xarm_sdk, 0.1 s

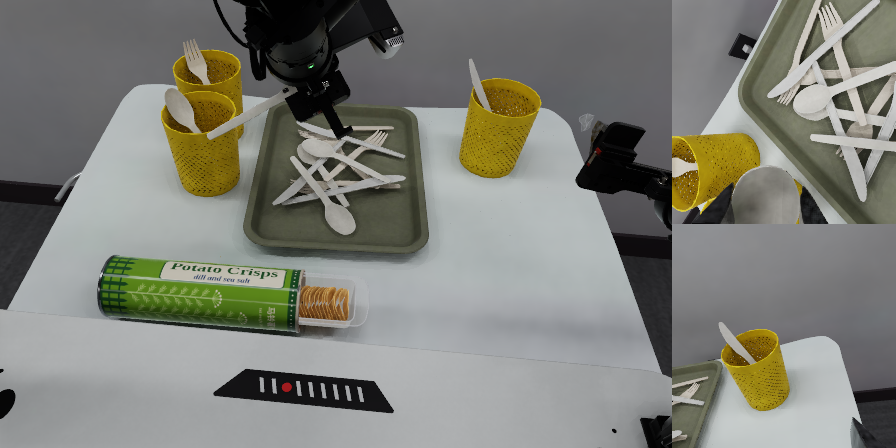R 242 -293 202, 98 5 -18, 1 -98 -22, 88. L 350 31 179, 66 -3 -75, -65 -51 -56, 30. Camera -166 -13 507, 68 0 -73, 4 -100 3
right.set_servo_cartesian([242.2, -293.4, 202.4, -128.9, -73.6, -49.5])
right.set_gripper_position(850)
left.set_servo_cartesian([349.9, 30.9, 179.4, -143.4, -20.9, -66.7])
left.set_gripper_position(289)

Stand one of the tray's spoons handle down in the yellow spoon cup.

right.set_servo_cartesian([242.2, -293.4, 202.5, -128.9, -73.6, -49.6])
left.set_servo_cartesian([359.1, 47.3, 195.3, -142.3, -30.3, -60.5])
left.set_gripper_position(0)
